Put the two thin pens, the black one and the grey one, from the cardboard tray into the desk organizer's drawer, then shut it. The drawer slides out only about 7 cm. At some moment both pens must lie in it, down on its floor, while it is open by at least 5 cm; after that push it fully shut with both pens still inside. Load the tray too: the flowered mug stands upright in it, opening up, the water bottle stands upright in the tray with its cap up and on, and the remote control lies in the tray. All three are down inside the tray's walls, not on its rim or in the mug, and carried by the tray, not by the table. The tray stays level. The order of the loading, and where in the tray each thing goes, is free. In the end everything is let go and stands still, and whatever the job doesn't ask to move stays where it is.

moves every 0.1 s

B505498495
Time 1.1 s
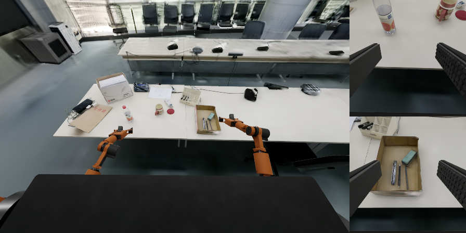C552 R599688393500565576600503497073e602647254 L405702378502566575600497500072e398650238 E500552

R501498501 L500503497 B510497489
R501498501 L501503498 B514495484
R500498500 L501502499 B517494482
R500498500 L500502498 B518493481
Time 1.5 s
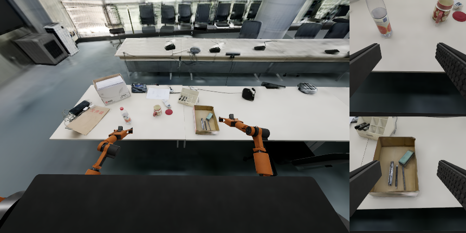C552 R598687392500565576600503498073e601646253 L403701376502566575600497500072e397649236 E500552

R501498501 L500502498 B519493480
B519493480
B519493480
B519494480
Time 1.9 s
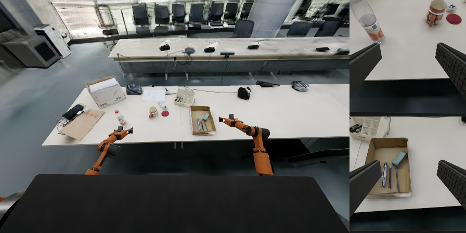C552 R595689396500565576600503497073e598649256 L400704380502566575600497500072e393652240 E500552

B519494480
B519494480
B519493480
B519493480
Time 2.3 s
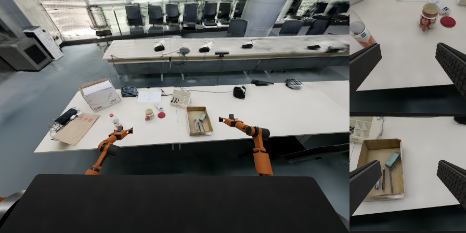C551 R597687392500565576600503497073e600646253 L402701376502566575600497500072e395649236 E500552

B519493480
B519493480
B519493480
B519493480
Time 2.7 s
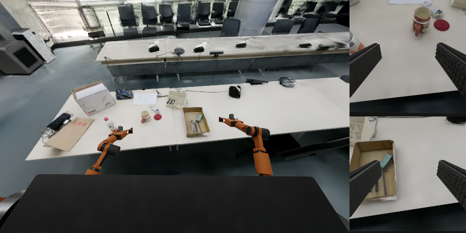C553 R601690393500565576600503497073e603649254 L406704377502566575600497500072e399652237 E500552

B519493480
B519494480
B519494480
B519494480
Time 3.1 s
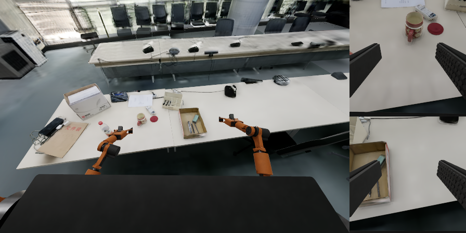C552 R602689393501565576600503496073e603648254 L407703380503566575600497498072e398651240 E500552

B519493480
B519493480
B519493480
B519493480
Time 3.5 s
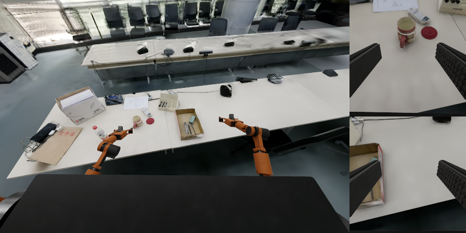C553 R603689393499565576600503498073e606649254 L408704375502566575600497500072e402652235 E500552

B519494480
B519494480
B519494480
B520493480
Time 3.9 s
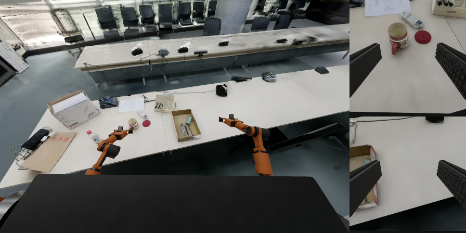C552 R597683395499565576600503498073e600642256 L402697377502566575600497500072e396645238 E500552

B520493480
B520493480
B519493480
B519494480
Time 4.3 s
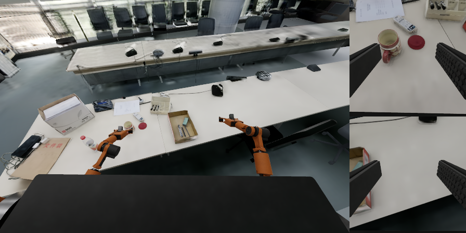C552 R599688393500565576600503497073e602647254 L405702377502566575600497500072e398650237 E500552

B519494480
B519494480
B519493480
B519493480
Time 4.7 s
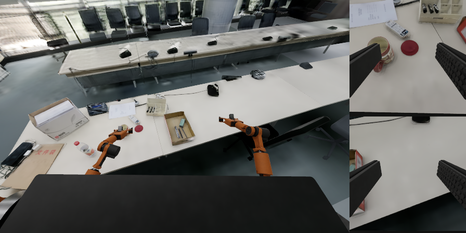C552 R599688392500565576600503497073e602648253 L405702376502566575600497500072e398650236 E500552

B519493480
B519494480
B520494480
B520494480
